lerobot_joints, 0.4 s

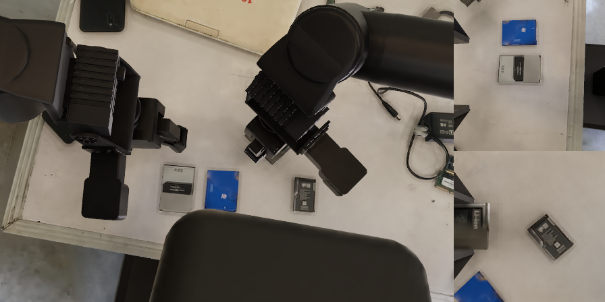R joints -88 -17 108 -96 39 -58 53, 316 -15 53, 0 0 -100, -81 58 0, 50. L joints -63 70 -83 -134 -23 -19 -70, 268 154 106, 0 -21 -98, -10 97 -21, 67. Camera 126 47 853, 20 0 -98, 18 -98 3
{"right_j1.pos": -88.4, "right_j2.pos": -17.0, "right_j3.pos": 108.5, "right_j4.pos": -96.3, "right_j5.pos": 39.0, "right_j6.pos": -57.5, "right_j7.pos": 52.7, "right_grip.pos": 47, "left_j1.pos": -62.7, "left_j2.pos": 69.5, "left_j3.pos": -82.8, "left_j4.pos": -134.0, "left_j5.pos": -22.5, "left_j6.pos": -19.4, "left_j7.pos": -70.2, "left_grip.pos": 63}

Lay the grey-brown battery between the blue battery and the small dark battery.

{"right_j1.pos": -86.4, "right_j2.pos": -23.5, "right_j3.pos": 109.8, "right_j4.pos": -107.3, "right_j5.pos": 27.5, "right_j6.pos": -37.5, "right_j7.pos": 65.6, "right_grip.pos": 33, "left_j1.pos": -62.8, "left_j2.pos": 69.5, "left_j3.pos": -82.8, "left_j4.pos": -134.0, "left_j5.pos": -22.5, "left_j6.pos": -19.4, "left_j7.pos": -70.2, "left_grip.pos": 64}
